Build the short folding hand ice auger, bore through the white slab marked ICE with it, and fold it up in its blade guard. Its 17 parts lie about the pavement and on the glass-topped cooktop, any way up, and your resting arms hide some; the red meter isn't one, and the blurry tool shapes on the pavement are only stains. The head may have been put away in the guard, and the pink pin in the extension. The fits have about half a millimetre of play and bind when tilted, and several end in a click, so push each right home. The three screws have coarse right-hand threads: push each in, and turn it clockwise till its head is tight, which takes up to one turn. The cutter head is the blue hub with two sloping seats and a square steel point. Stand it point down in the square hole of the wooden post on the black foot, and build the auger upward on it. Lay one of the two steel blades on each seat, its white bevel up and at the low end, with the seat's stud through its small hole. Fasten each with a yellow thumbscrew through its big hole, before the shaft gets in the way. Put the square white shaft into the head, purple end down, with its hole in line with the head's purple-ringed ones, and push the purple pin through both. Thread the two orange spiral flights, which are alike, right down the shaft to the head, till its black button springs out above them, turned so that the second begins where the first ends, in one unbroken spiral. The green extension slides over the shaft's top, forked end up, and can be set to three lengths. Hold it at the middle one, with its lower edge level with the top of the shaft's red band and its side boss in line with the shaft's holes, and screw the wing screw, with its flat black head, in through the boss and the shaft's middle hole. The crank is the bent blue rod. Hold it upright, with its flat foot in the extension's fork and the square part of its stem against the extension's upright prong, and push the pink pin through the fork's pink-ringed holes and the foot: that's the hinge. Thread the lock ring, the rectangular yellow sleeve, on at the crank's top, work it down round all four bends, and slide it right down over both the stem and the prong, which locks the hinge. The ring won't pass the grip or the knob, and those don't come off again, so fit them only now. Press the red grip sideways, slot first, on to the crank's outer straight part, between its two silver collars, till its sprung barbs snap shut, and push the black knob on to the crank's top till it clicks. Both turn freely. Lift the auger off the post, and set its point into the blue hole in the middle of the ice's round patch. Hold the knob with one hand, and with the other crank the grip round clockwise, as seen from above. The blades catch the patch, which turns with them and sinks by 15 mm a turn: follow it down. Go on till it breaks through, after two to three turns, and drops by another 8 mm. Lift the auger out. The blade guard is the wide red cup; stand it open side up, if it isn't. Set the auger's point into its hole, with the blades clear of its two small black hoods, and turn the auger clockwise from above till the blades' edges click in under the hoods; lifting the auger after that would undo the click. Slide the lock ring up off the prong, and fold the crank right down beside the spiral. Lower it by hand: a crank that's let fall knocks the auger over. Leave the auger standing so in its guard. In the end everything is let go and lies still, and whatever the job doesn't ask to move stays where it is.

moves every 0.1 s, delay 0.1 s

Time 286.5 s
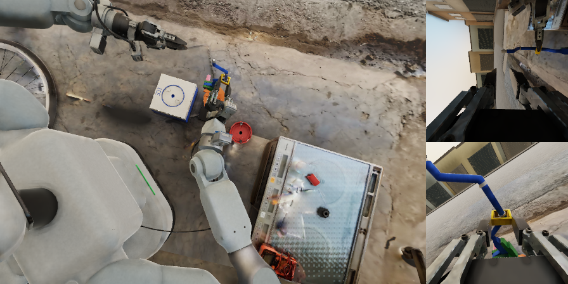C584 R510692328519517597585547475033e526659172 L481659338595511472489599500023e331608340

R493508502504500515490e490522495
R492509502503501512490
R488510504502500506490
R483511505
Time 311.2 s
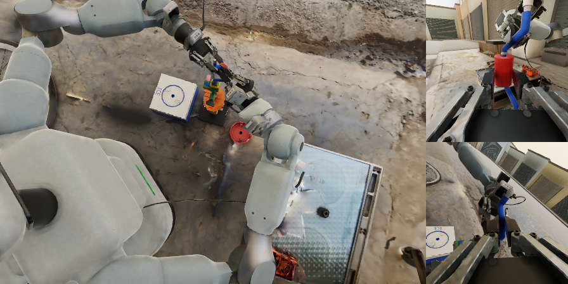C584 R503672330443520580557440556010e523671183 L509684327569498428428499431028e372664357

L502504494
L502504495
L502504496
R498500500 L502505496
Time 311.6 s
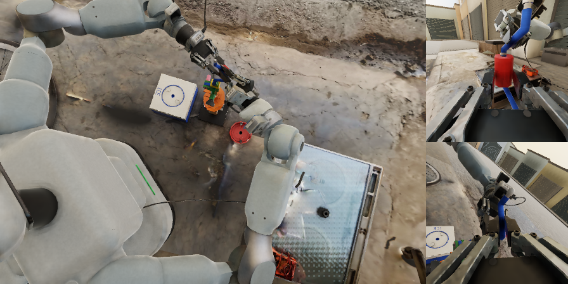C584 R504672330443520580557440556010e523671183 L509684326569498428428499431028e372665357

L502505496
R498500500 L503504494
R497500500 L504503493
R496500500 L503503493
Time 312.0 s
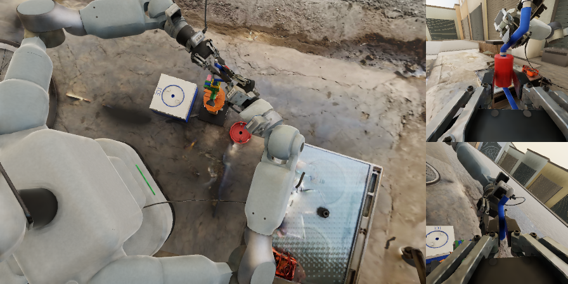C584 R504672330444520580558440556010e523670182 L510684326569498428428499431028e373665357

R495500500 L504503491
R494500500 L505502489
R492500501 L505502488
R490500501500497500491 L504502488499502501490
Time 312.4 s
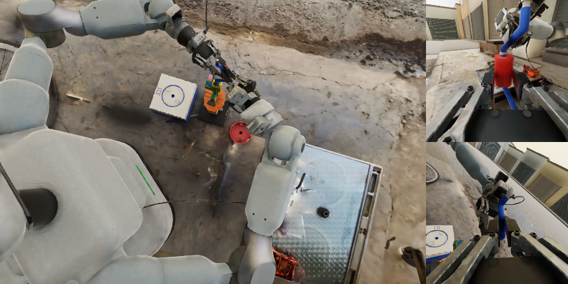C584 R505672330444520581558440555010e523670182 L511685325570499428428499430028e373665357

R488500501501497501491 L503502487
R489500502 L503502489
R489500502 L502501490
R489500502 L502501490
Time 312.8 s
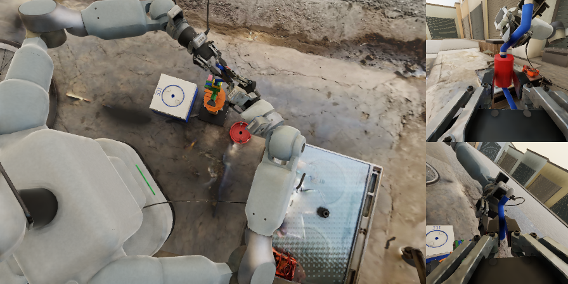C584 R505672330444520580558440555010e523670182 L511685325569499428428498431028e373665357

R489500502 L502501490
R489500502 L502501490
R490500502 L502500490
R490500501 L502500491
R490500501 L502500491
R490500501 L502500491
R490500501 L502500491
R490500501 L502500491
R490500501 L502500491
R490500501 L502500491
R492500501 L497500497
R494500501499499500491 L494500502
R496500501 L495500503500501499490
L498502502502500501490
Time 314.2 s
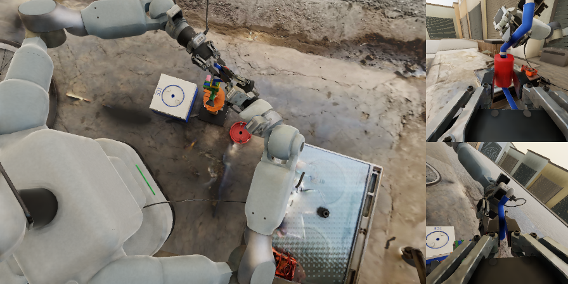C584 R503672330443520580557441556010e523671182 L510685325568499427427498432028e373665357

L499504502504499504490
L501502501506500505490
L502501499506500505490
L503500497505500504490
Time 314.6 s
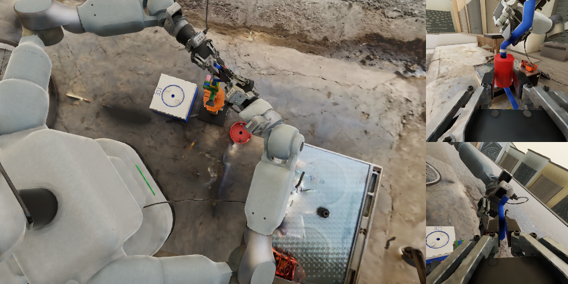C584 R503672330443520580557441556010e523670183 L510686325568507427427499432028e372663358

L503500496504500503490
R498500500 L505500494
R497500500 L505500493
R497500500 L504500494
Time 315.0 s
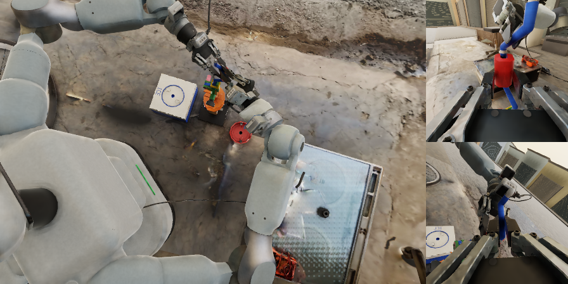C584 R504672330443521580558441556010e523670182 L510686325568512428427499431028e373661359

R496500501 L504500493
R496500501501499500491 L505500493
R496500501 L504500493
R496500501 L502501495
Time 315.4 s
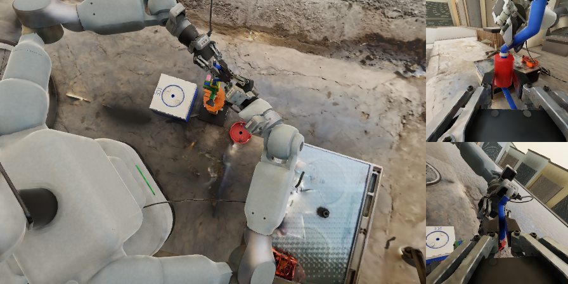C584 R503672330443520580557440556010e523670183 L512686323568512427427499432028e373661359

R497500501 L501501497
R497500500 L501501497
R497500500 L501501497
R497500500 L501501497
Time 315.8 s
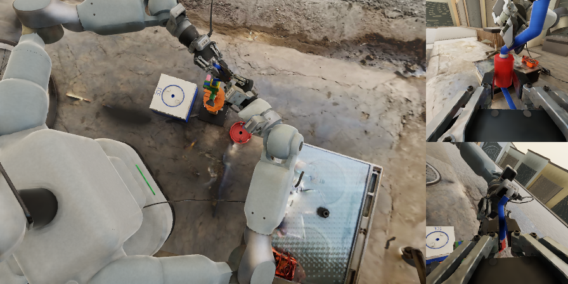C584 R503672330443520580557440556010e523671183 L512685322568512428427499431028e373661359

R497500500 L501501497
R497500500 L501501497
R497500500 L501501497
R497500500 L501501497
R497500500 L501501497
R497500500 L501501497
R497500500 L501501497
R497500500 L501501497
R497500500 L501501497
R497500500 L501501497
R499500500500499500514 L501500499500500500514
R501500501500500500510 L500500500500500500509
R502500501500501500508 L500500500500500500507
R504500501
R503501500
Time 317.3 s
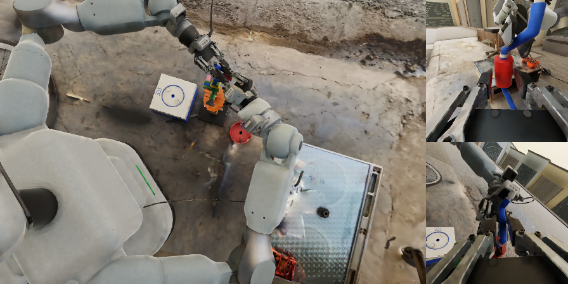C584 R502672330442520579557440556019e523671183 L512685322568512428427499431036e373661359

R504501500
R504501500
R504501500
R504501500
R504501500
R503500500
R502500500
hold
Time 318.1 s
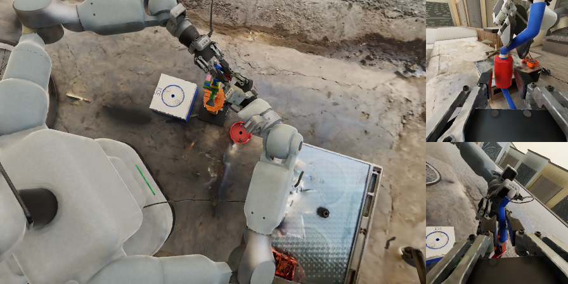C584 R503672330443520580557440556019e523671182 L512685322568512428427499431036e373661359

hold
R511496486500500500540 L488498513
R520493472500500500540 L476495525
R534504461501513504539 L469509531501486505500
R539516456501524509520 L466523526502474510500
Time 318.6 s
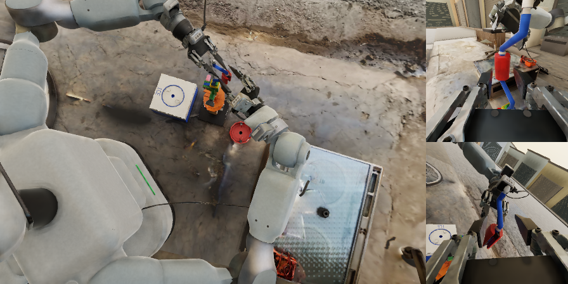C584 R509671323446519582560441553055e522670175 L506685329571513431430499428036e367657358

R535529450500527511509e464510423 L457531512502473513500
R531526452501526511500e461506432 L457529506501474512500
R531527453501526511500 L473519497500487507500
R534529453501527510500 L489508489499499503500
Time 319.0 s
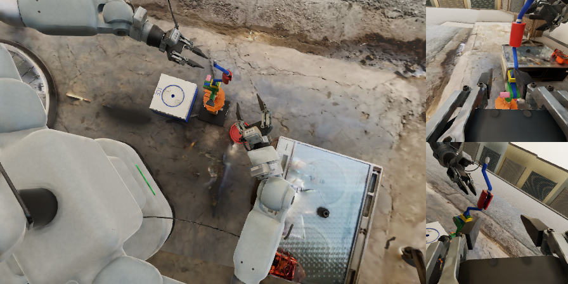C584 R528680304481512597584451523068e510671146 L492694339589526463463493407036e343639353

R532531454501526510500 L500501496
R532531454501526511500
R532532455501526511500
R532533455501526511500e478494479
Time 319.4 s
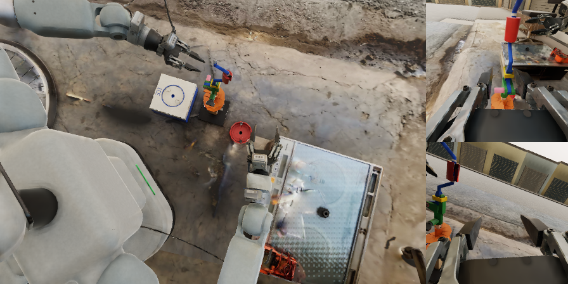C584 R546691285520510597592464485068e499664129 L490695337589527463463492407036e342637352

R532534456501525511500e480501485
R534533455501526511500
R534534455500526510500
R533534457501525510500
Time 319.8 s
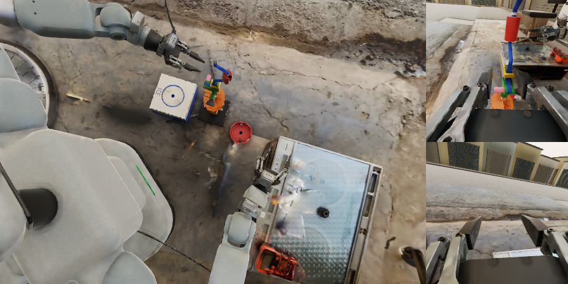C584 R562704266555514583583478449068e492664123 L490696337589527463463492407036e342637352

R534535458502525510500
R535536457501526510500e484530506
R535536457501526510500e483536510
R536535457502526510500
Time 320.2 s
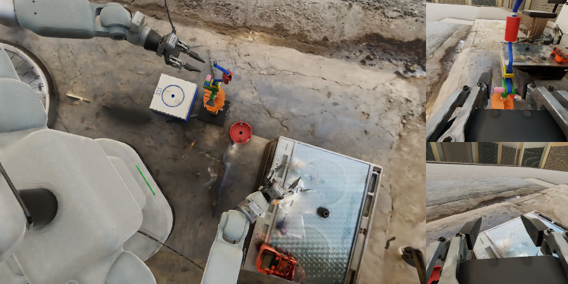C584 R577719248579523557560489421068e488672125 L491696337589527463463492407036e342637352

R536536457502526510500
R536536458502526509500
R537536458501525509500
R537536458501525509500e493538535
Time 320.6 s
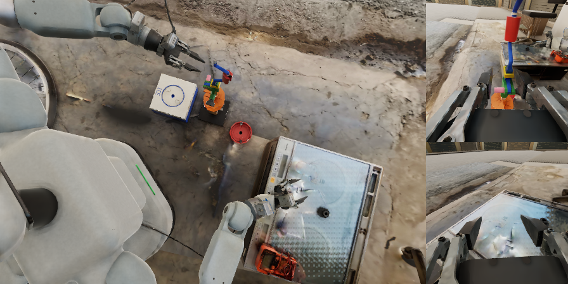C584 R592735229591534525528497404068e484686133 L491696337589527463463492407036e342637352

R538535458502526508500e495538540
R536538457502526509500
R537539457501526509500
R537538458501525509500
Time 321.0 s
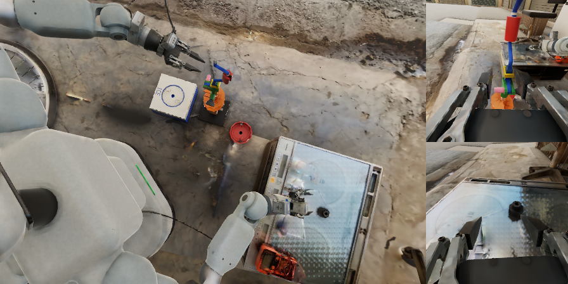C584 R606750211588546492491500400068e483698148 L491696337589527463463492407036e342637352

R522523476501515505500
R509506491500505501500e501505513
hold
R499502502
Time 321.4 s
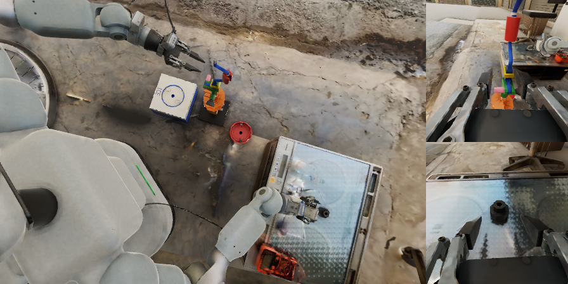C584 R614758202583551477474499403068e487702159 L491696337589527463463492407036e342637352

R499501501
R499501502
R499501502
R500501502
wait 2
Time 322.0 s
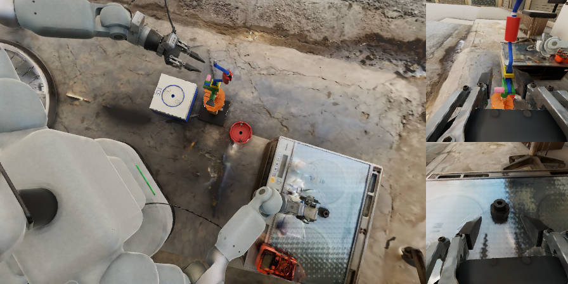C584 R614758202583551477474499403068e487703159 L491696337589527463463492407036e342637352

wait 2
R507504499501500500493
R513507497501500499493
R511506495500501499494
R508506496
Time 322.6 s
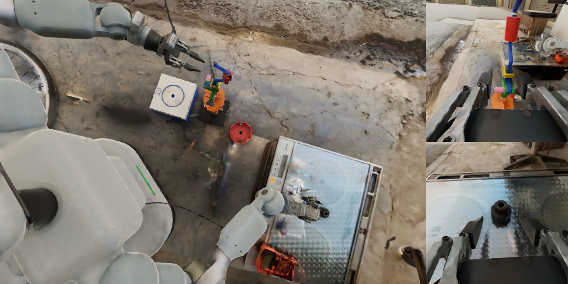C584 R617760202583551478474500403063e488703161 L491696337589527463463492407036e342637352

R508506499
R508505498
R505503498
R504503498
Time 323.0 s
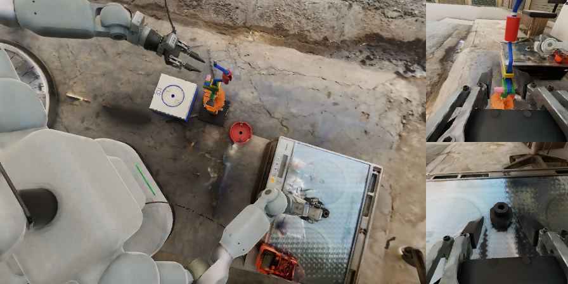C584 R620762201583551477474500404062e489702163 L491696337589527463463492407036e342637352

R505503499
R505503499
R505503499
R505503499
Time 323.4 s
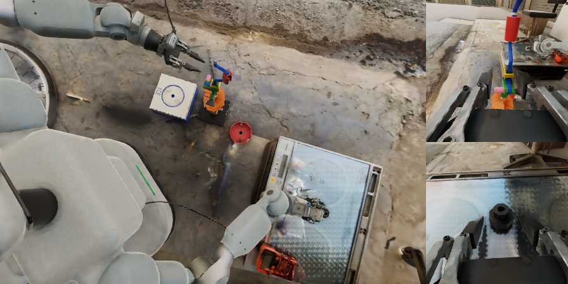C584 R622763200583551477474500404062e490702164 L491696337589527463463492407036e342637352

R503502500
hold
hold
hold
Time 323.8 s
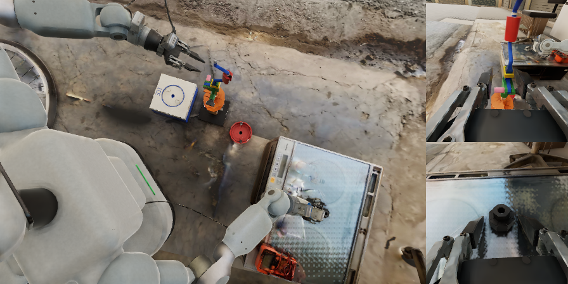C584 R623764200583551477473500404062e491702164 L491696337589527463463492407036e342637352

hold
R500500500500500500460
R500500500500500500460
R500500500500500500460
R500500500500500500461
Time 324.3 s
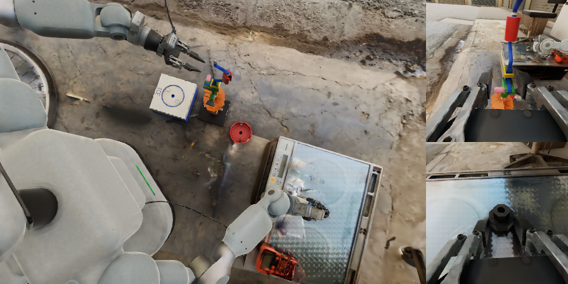C584 R623764200583551477473500404039e491702164 L491696337589527463463492407036e342637352

R500500500500500500461
R500500500500500500461
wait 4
R500485500 L493479497498501493500
R500470500 L487458495496503486500
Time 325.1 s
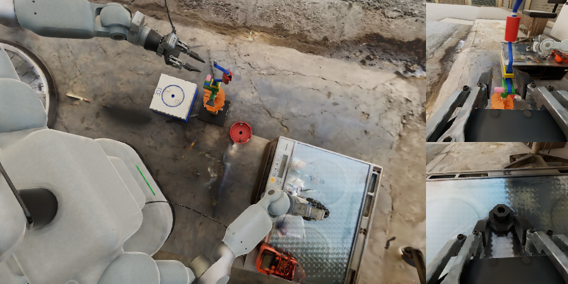C584 R622763200583551477474500404040e490702163 L490694337589525462463492407036e341637352

R490454513494492492490 L482453495496503484500
R477449527488484484490 L482454495495503484500
R464457539485480483490 L482455494495504485500
R463458539484481484490e483494472 L483454494495503485500
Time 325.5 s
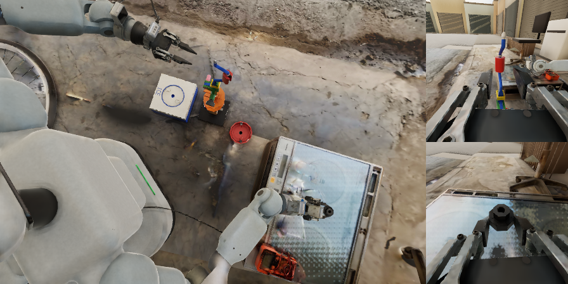C584 R617745207592535484486491401040e488700155 L484673335590500457457496410036e337630350

R464457538484481483490e487493475 L490474497497502491500
R464458537485481482490 L496495498
R464460536484482482490
R464460537483483482490
